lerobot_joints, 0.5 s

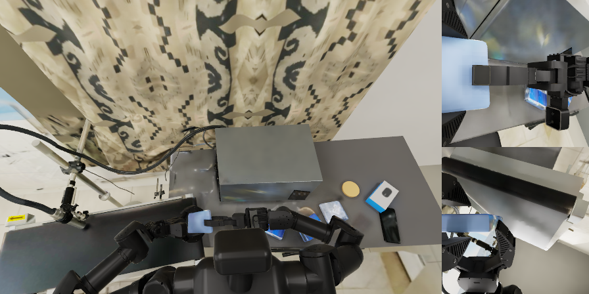R joints -20 -51 56 -123 77 -26 1, 250 106 167, 10 97 -21, -40 23 89, 47. L joints 68 72 39 -146 13 5 -33, 254 125 159, 27 -74 -62, -91 1 -41, 99. Camera 6 36 1298, 49 -1 -87, -7 -100 -2
{"right_j1.pos": -20.0, "right_j2.pos": -50.6, "right_j3.pos": 56.5, "right_j4.pos": -123.5, "right_j5.pos": 77.3, "right_j6.pos": -25.9, "right_j7.pos": 1.3, "right_grip.pos": 43, "left_j1.pos": 68.4, "left_j2.pos": 71.9, "left_j3.pos": 38.7, "left_j4.pos": -145.9, "left_j5.pos": 13.2, "left_j6.pos": 5.3, "left_j7.pos": -33.4, "left_grip.pos": 91}

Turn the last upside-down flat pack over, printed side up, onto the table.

{"right_j1.pos": -20.1, "right_j2.pos": -49.7, "right_j3.pos": 56.8, "right_j4.pos": -123.0, "right_j5.pos": 77.7, "right_j6.pos": -25.9, "right_j7.pos": 1.4, "right_grip.pos": 9, "left_j1.pos": 68.4, "left_j2.pos": 71.8, "left_j3.pos": 38.6, "left_j4.pos": -145.9, "left_j5.pos": 13.3, "left_j6.pos": 5.3, "left_j7.pos": -33.4, "left_grip.pos": 79}
